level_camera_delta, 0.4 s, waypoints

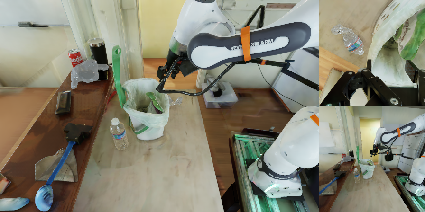R 35 429 614, -23 94 23, -77 -3 -64, 62. Camera 726, 0 69 72, 100 0 0

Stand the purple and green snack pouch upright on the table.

R453499461497521482501
